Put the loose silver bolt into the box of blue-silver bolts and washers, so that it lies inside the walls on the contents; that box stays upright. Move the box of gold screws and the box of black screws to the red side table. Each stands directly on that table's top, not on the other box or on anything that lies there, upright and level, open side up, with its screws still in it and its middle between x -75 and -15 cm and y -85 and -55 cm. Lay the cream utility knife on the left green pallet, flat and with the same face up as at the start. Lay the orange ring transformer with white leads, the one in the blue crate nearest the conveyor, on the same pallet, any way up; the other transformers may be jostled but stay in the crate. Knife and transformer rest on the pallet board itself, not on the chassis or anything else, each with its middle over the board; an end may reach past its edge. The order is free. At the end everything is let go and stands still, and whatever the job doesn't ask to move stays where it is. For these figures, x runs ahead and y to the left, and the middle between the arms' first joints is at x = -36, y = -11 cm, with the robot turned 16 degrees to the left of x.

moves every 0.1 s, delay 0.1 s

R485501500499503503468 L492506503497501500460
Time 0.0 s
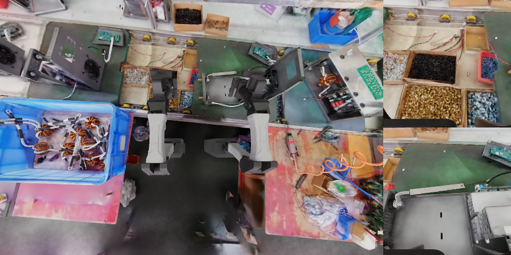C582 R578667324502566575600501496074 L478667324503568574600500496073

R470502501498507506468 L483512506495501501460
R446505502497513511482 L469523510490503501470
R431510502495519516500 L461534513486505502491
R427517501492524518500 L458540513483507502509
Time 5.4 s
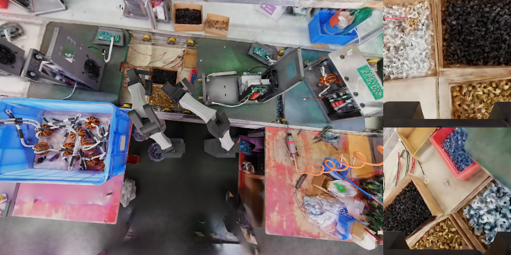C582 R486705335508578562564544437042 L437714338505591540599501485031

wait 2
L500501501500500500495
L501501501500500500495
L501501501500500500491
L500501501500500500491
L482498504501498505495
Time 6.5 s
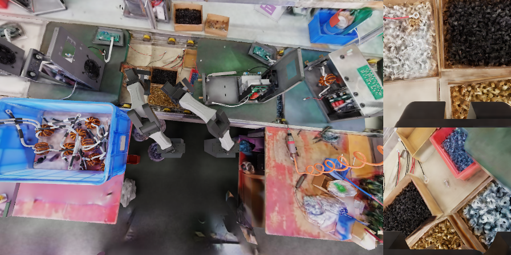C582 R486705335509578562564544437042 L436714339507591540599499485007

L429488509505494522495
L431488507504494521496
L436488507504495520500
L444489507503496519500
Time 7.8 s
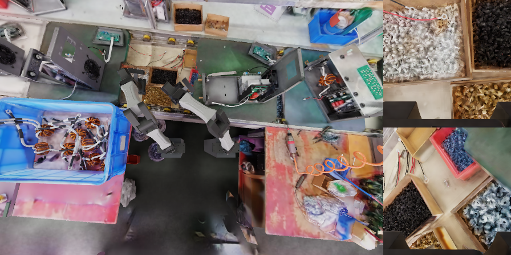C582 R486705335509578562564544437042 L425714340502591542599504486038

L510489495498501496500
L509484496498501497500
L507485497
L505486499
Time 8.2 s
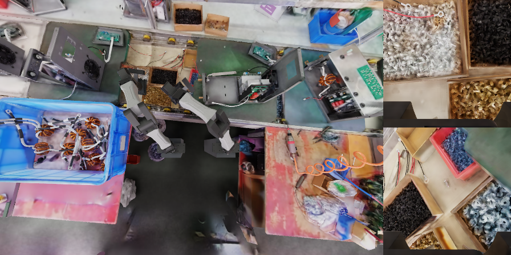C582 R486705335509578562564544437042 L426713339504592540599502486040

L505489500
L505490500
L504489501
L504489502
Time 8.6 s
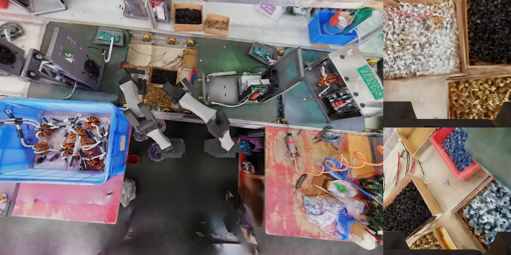C582 R486705335509578562564544437042 L427713339505592539599501486040

L503490502
L502491502
L502493501
L501494500
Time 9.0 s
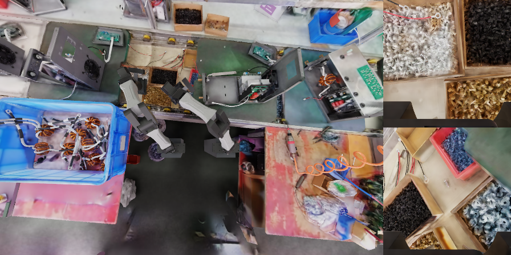C582 R486705335509578562564544437042 L427712339506592539599500485040

L500494501
L499495501
L499497501
hold
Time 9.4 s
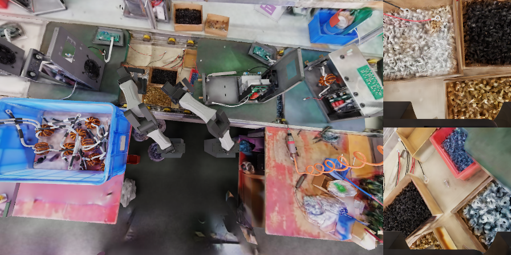C582 R486705335509578562564544437042 L428710339506592540599501485040

hold
hold
R497500500 L500501501501496497500
R495501500 L500501502502493495500
R491501501 L499502504504486491500
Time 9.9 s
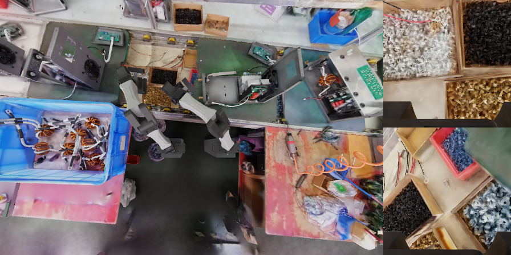C582 R486705335508578562564544437042 L428710339506591540599500486040

R488503501 L498503506505481488500
R486507501 L496504508507477486500
R488509500 L494506509507476485500
R492515499 L495508509507475484500
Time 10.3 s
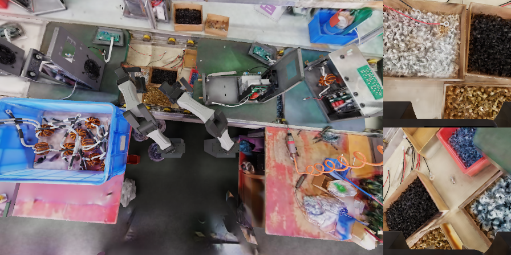C582 R482704336507577563564545438042 L428709341509589545599490501040

R497519499 L498511507506475483500
R500522501 L500514506506475482500
R500525503 L500514506506475482500
R498524508 L498511507507475483500
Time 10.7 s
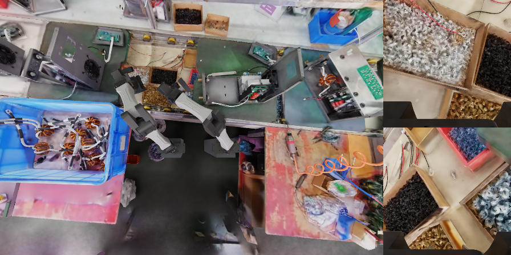C582 R480707336507578562565544438042 L428710343510585553594475523040

R496522513 L497509509507474483500
R496519515 L497508510507477485500
R495512517 L497508511507479487500
R497507514 L497509510505486492500
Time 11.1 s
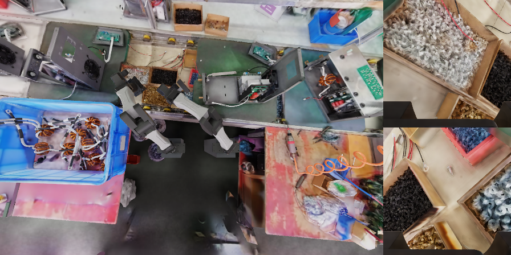C582 R478714337508579561566542437042 L428713345510581558581460542040

R499505514 L497510508503491495500
R501510512 L497513506502495497500
R502515510 L498520502501497498500
R502520509 L499525500500498498500
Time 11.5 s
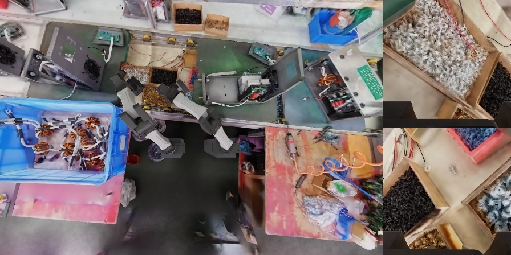C582 R477715338508578562565543437042 L428712347508578562576455547040

R503524506 L499530497499498498500
R503524505500501499486 L500529497498498497488
R503523505500501499486 L500529497498498497488
R504521504499501499488 L500527497497498497500
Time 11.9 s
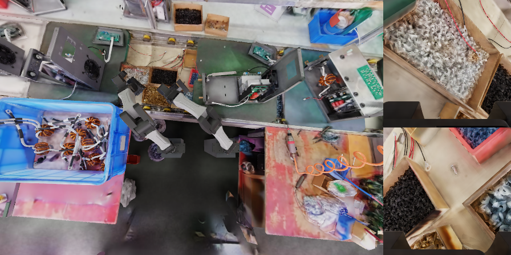C582 R477717340507577563565545439038 L427714348507576564576455546028

R504522503498501500493 L501526495497499497500
R504521502498502500467 L501524494496499496471
R504519502498502500467 L501523494496499496471
R510531494493503498470 L506530487492497493483
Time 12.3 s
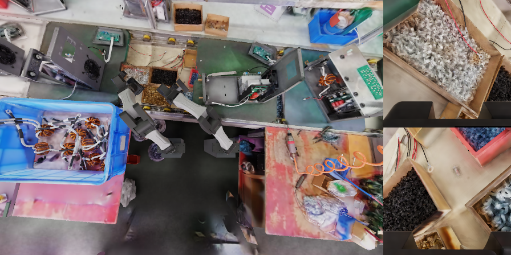C582 R477716340507576565566545440029 L426714349506576565577455545017

R515543485488504496473 L507538478486493491484
R524555476483504492474 L510548469481491488484
R532568467478505488474 L514557459475489486485
R532567467479505488490 L514556460476489486490
R531566468479505489490 L516555461476489486490
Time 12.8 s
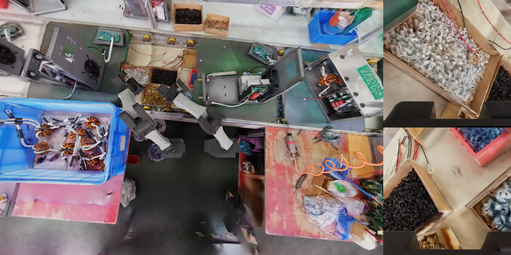C582 R477716340508576565566545439027 L426714349506575565577455545016

R531566468479504489490 L516555461476490486490
R531565468479504488490 L516555461476490486490
R531566468479504488490 L516555461476490486490
R530566468479503488490 L516555461476490486490
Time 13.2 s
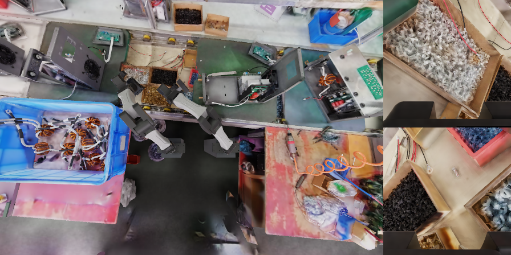C582 R477716340508576565565546439027 L426714349506575565577455545016

R530565468479503488490 L516555461476490486490
R530565468479503488490 L516555461476490486490
R530565468479503488490 L510546479486494491514
R530565468479503488490 L505538496496498495512
R524554476483503491490 L505538495496498495511
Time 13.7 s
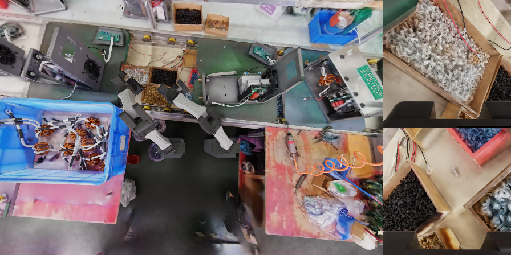C582 R477716340508576565564546438027 L426715348506576565577455545023

R518543483487503494490 L502534495497498496500
R510524493493504500490 L501532494496498498500
R502506502498505504490 L501533493495498498500
R501503504499505505490 L500531493495498499473
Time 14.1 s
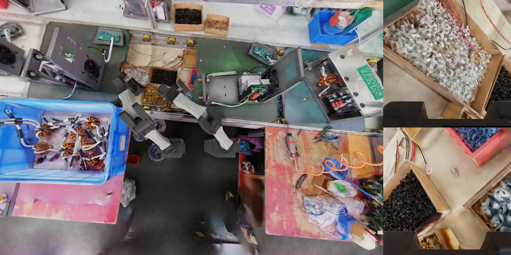C582 R477716340508576565564546438026 L426716349508575566575452545026

R498499506500505507477 L500529493494498499473
R497502505500504507482 L504537484488495496481
R498504504499504506482 L507545475483493493481
R506523494493503501482 L511554464477491491481
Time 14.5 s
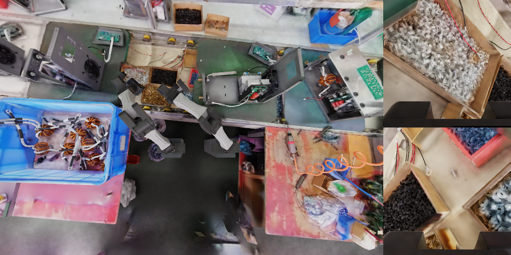C582 R478716340509576565564546438019 L426716349509574567576452544019

R514542484487502496490 L514563454471489488490
R520555476483502492490 L514563454471489489490
R528567469479501488490 L514562455472489489490
R527566469480501488490 L513562456472489489490
R527565470480501489490 L513562456472489489490
R526565470480502489490 L513562456472489489490
R526565470480501489490 L513562456472489489490
R526565470480502489490 L513562456472489489490
R526565470480502489490 L513562456472489489490
R526565470480501489490 L513562456472489489490
R526565470480502489490 L513562456472489489490
R513529488491503497490 L503538473483490493490
R501493506501505504490 L492514491493490497490
R497468514507507509490 L488497499499490499490
R491443522513508515490 L484479508504491501490
R492434523514509515490 L485469509505491501490
R494424524514509515490 L486459511506491502490
R497411523514509516490 L487446511506491502490
R499399523515510516490 L489432512507491503490
R506386522516510517490 L495416512508491503490
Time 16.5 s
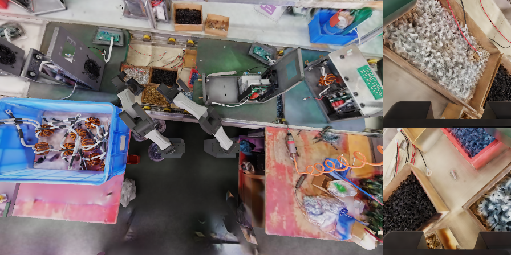C582 R479713340510577563565543437018 L427714348510576564576452545019

R513375520516510517490 L501404510509490503490
R526366516516510518490 L513394507510490503490
R540359512516510517490 L524389503510489501490
R557361505516510516490 L541392497510489499490
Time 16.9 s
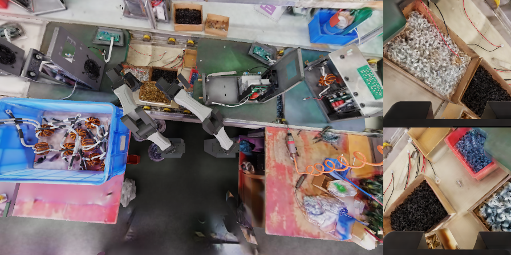C582 R481698339510577563565543437018 L430697348507576564578456544019

R569366500516510515490 L552397493511489498490
R578380494516510515490 L562408489511488497490
R583396490516510514490 L566420486510488496490
R585414488515510513490 L569434485509487496490
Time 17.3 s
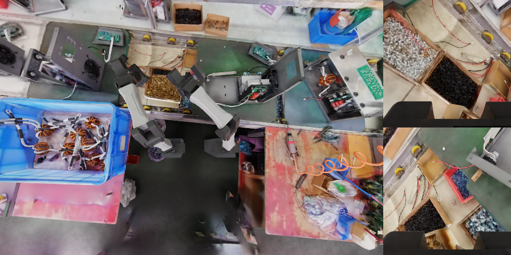C582 R501673335510575565563545437018 L450673345508574567579455541018

R584427487514509512490 L569445485509486495490
R584439486514509511490 L570456485508486494490
R584446485514509511490 L569461486509486493490
R584452484515510510490 L570465487510486493490
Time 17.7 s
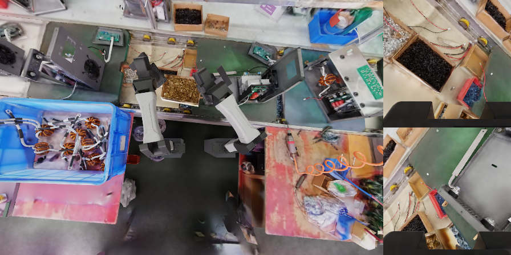C582 R529661325512576564562545435018 L478662337510574566580455538018

R583456483517510509490 L571467488511485492490
R583461482518510508490 L571471489512485491490
R582465482518510506490 L571473490512485490490
R581471483518510504490 L571477492512485489490
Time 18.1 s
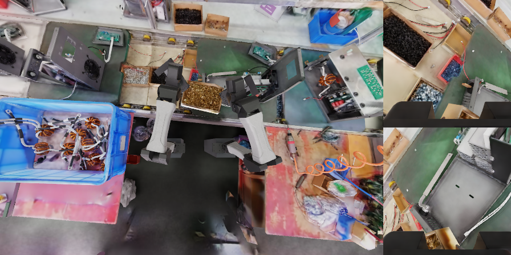C582 R557659313515577562558544431018 L507660327514575565582455534017

R580476484518510502490 L570480495512485488490
R580483482517510501490 L570485497512486488490
R582489483516511498490 L573491500511486487490
R583494482515511496490 L576496504510487487490
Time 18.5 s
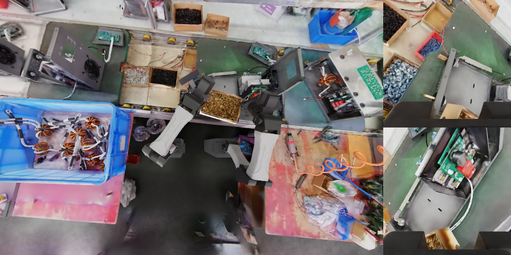C582 R583662298517578560553544428018 L533661315518574565584454529016

R585497481514512495490 L579495507511488486490
R584496479514512495490 L582491509512490485490
R583495479515513494490 L584486510514491484490
R582497478516513494490 L586484512514492483490
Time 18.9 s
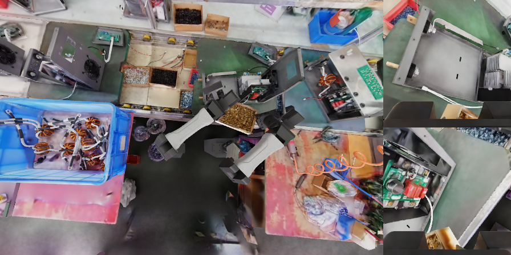C582 R607670283522580555545542421018 L559671305524576561587456521016

R581501476515514495490 L587485513514493483490
R579505473515516494490 L589488513513495482490
R578506472514518493490 L590489514513497482490
R573508474514519493490 L587489518512498482490
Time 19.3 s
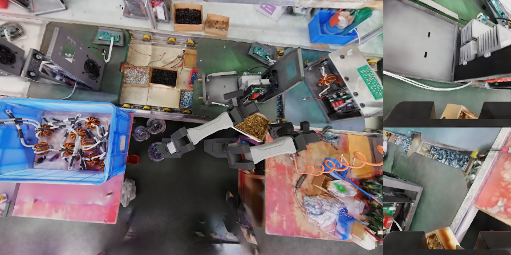C582 R630679270529578555534545417018 L586678298532574559589455509016

R569507477513519493490 L584487521512498481490
R557504485515518495490 L582481519511500478490
R546502491515517497490 L580476516509501476490
R532497498516515500490 L576469510507502474490
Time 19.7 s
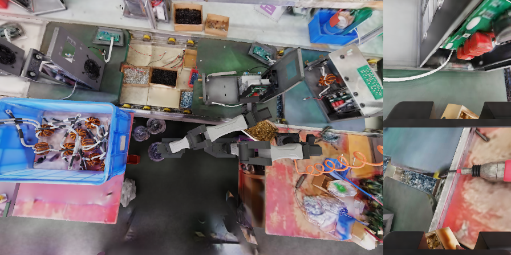C582 R648690259537577552522547414017 L607689293539573556590456495016

R521494504518513503490 L575462503505504472490
R507493511519511507490 L569461496502504472490
R497493515519509511490 L566463489500505473490
R485495519519507515490 L558473481497505477490
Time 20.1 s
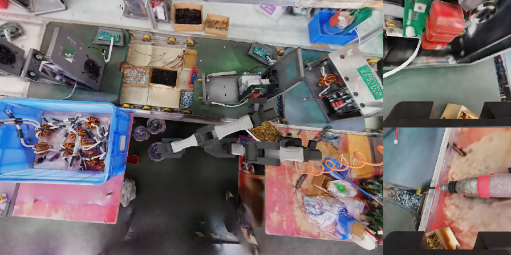C582 R657695255544575550515548414017 L620694293546572552588455485016

R474499521519506520490 L552485473494505480490
R465504521517505524490 L542502469492504486490
R457509522516504527490 L534519464490504491490
R457509522515504527490 L533519464490504491490
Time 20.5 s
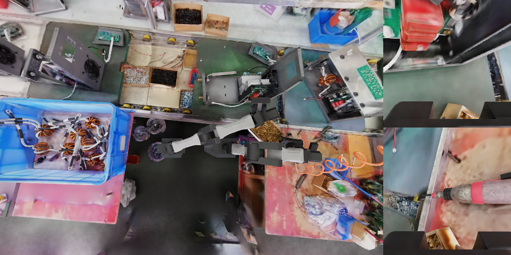C582 R659696254547573550512550414017 L624694293548571551587454482017

R457509522515504527490 L533518464490504490490
R457508522515504527490 L533518464490504490490
R457508522515504527490 L533518464490504490490
R457508522515504527490 L533518464490504490490
R457508522515504527490 L533518464490504490490
R457508522515504527490 L533518464490504490490
R457508522515504527490 L533518464490504490490
R475506511510503515507 L514526483494501499507
R493504501504502504500 L495534501498499508500
R491504499498495501514 L496534500498499507524
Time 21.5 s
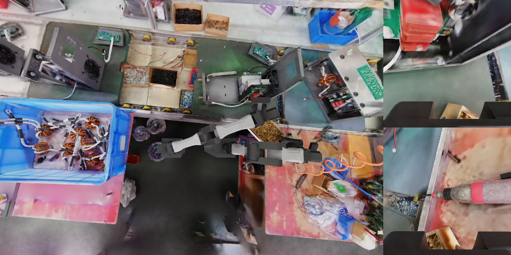C582 R659696254547573550513550414017 L624694293548571551587454482017

R487505498493489499509 L498533499498499506524
R484505498487481494500 L497526499497499505515
R486504495480475489500 L495519500497500504500
R485504494476471486500 L492506500497501502500
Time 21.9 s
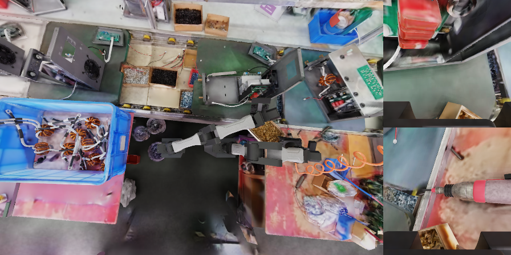C582 R658697253545575549523543413024 L624694292548572550587455481041

R483506491473470486500 L490494500496502501500
R482508488472470487500 L481480502495501499495
R482509485471471487500 L475465505495499497495
R492509476477483491500 L458464514493494496493
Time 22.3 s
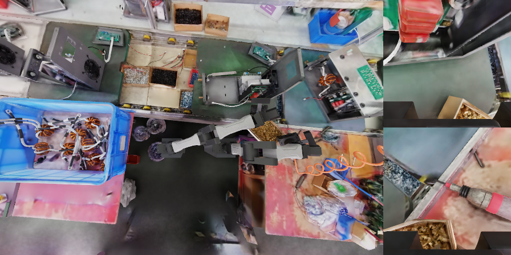C582 R656696253545578544555516418025 L622693290549574546587454481035

R501509467483495495500 L446471521492490496500
R515507451486506496495 L438487524489486498500
R527504434486514495495 L441496526489484498500
R530501421484521495493 L445501524489483498500
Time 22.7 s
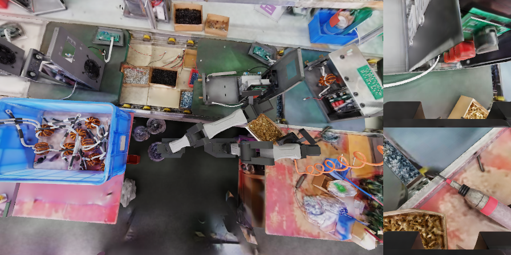C582 R657696248547579540563503422022 L604680296547576545587451493030

R533499410481525494493 L446502520489483499500
R526499401478530495493 L445500519489483499500
R518499397477532497495 L443498518488482500500
R509499403479532500494 L439499517487482501500
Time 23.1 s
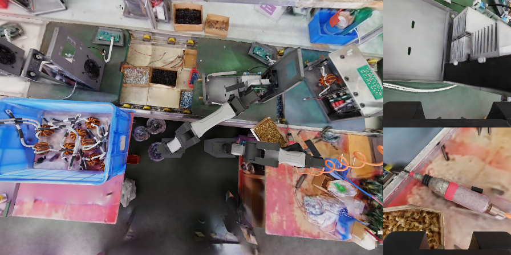C582 R660696232551581530548502412012 L587677304540580545585449513030

R503498406480532501495 L437502516487482502500
R497497411483531503495 L436505514486482503500
R493497410483531503496 L435507513486482503500
R491497405485530503500 L436509513485483503500
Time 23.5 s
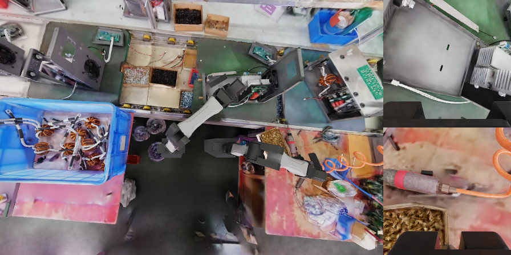C582 R660696214553584512526498404003 L568672312533583545580450534030

R489497399484530503500 L435511512485483503500
R487496394484529504507 L436514512485484503500
R485496392484527504500 L437516511485485503500
R483495391483523504500 L439518511485485503500
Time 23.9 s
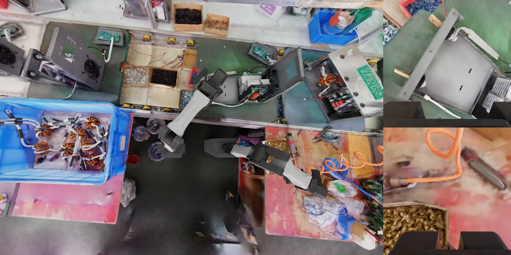C582 R657696195551586501504499400002 L547671319524588541572455553030

R481496392483519505500 L440519511486486502500
R480495394483516505500 L440522511486487502500
R479495394483514506500 L441523511486488501500
R479494395483512506500 L442525512487489501500
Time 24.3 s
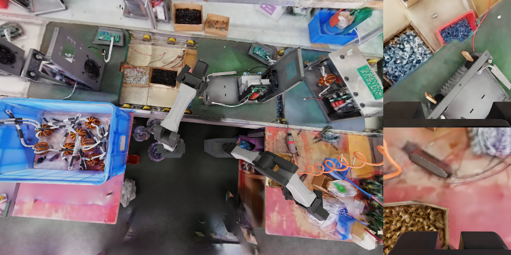C582 R654696172548588492488498401003 L528673326517592535560462570030

R478493394483511506500 L444529513487489501500
R477493397482510506500 L446535514487490501500
R476493401482510506500 L448541515486491501500
R478493413483509506500 L449545516486491501500
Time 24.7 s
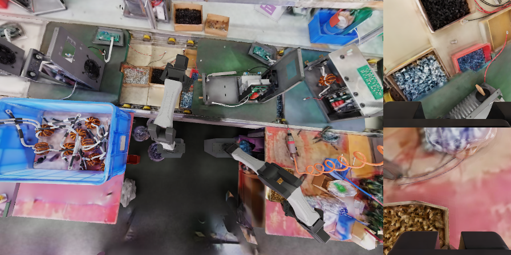C582 R651697150544589487480496402003 L509676332513594531548466581030

R480492424483507505500 L449545517486491501500
R483497452489504505500 L449542518488491501500
R487501476494502505500 L449540520489491500500
R490504498501500505500 L449535521491491500500
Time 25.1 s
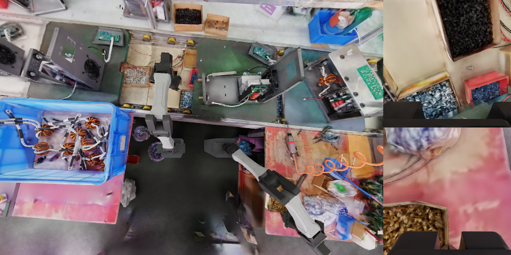C582 R649696138542589483476492403003 L492686339509597522538476589030

R492508514507499506500 L449533521492490500500
R491498514506499503527 L450532521492490500500
R491488514505499500527 L450533520492490500500
R492471517503502495517 L452534518492491500500
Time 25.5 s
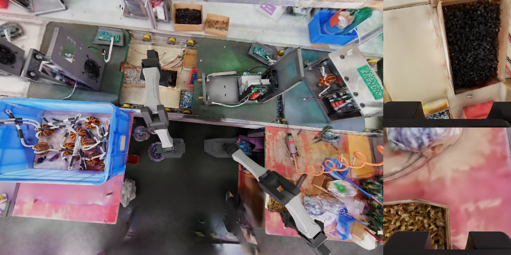C582 R648696139540590484477493403022 L476692347506598519526480594030

R496455522501503490500 L454537515492491501500
R498448525498506487500 L468538508493493501500
R500449527497508487500 L480538503494496501500
R501467519498507490500 L490534500496498501500
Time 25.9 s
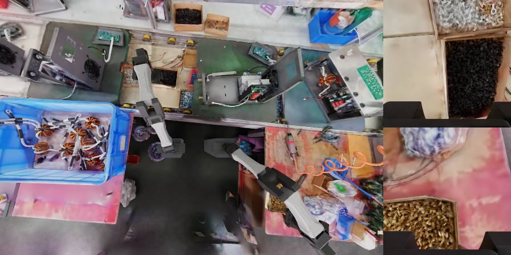C582 R647689143544589485475496403030 L464697353504598518517482597030

R503484508500505494500 L494532501497499501500
R505498503501503497500 L495529501
R503502502502502498500 L495523502
R503502502 L495520502
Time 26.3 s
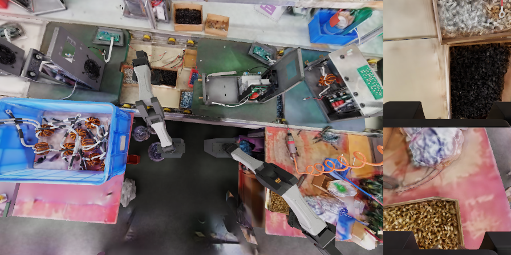C582 R646680147549585479469495405030 L462701353504598517516483597030

R503502501 L495520500497499501500
R502502501 L495520499497499501500
R502500501 L496519498497499501500
L497516499497500501500
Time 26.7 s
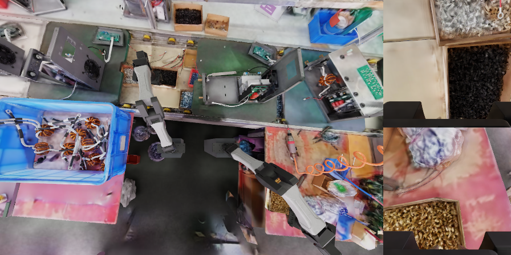C582 R647680147550584480468496405030 L462703353504598517516482597030

L498510500
L499503500
L500498500
L500497500
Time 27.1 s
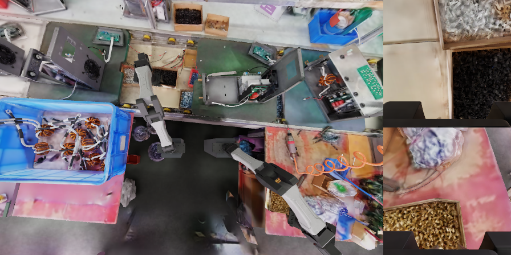C582 R647680148550584480468496405030 L461707353503599514516485598030

L500497500
L500497500
L501497500
L501497500
L500497500
L500497500
L500497500
L500497500
L500497500
L500497500
L500497500
L500497500
L500497500
L500497500
R497496515501500500500 L500503503
R493493530503500499500 L500509506
R488485555506500498500 L500517506
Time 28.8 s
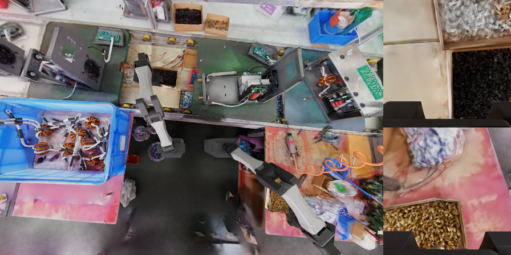C582 R647682150549585482469498405030 L461707353503599514516485598030

R486473570506501496500 L500524507
R485467580507501495500 L500529506
R484468584509501495500 L501531503
R485476585511500497500 L501527502498500499495
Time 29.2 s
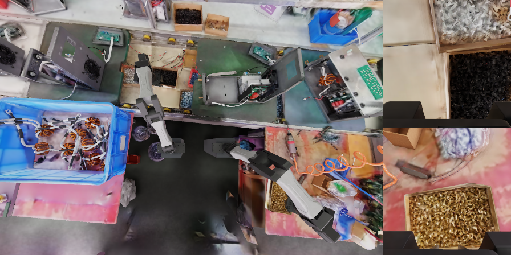C582 R643675172552584487470503404030 L461709354503599517516483597030

R486483585512500499500 L501523502498500499495
R490488587513497500506 L501523484493500499491
R493489587512495500506 L500525465488500499491
R496491586511493501500 L500525443483501498491
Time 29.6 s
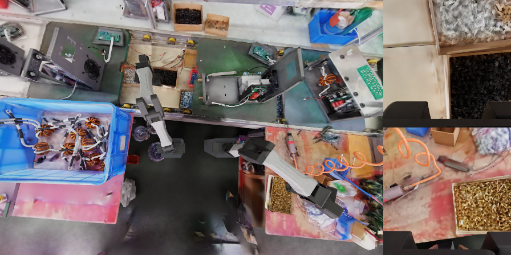C582 R641668200556583497477512403034 L461712354503599516515484597018

R498492586510491501500 L500516428482502499494
R499495583509489502500 L500514416479502499494
R499497580507488503500 L499514411477503498495
R494499578506487503500 L499515414478503498496
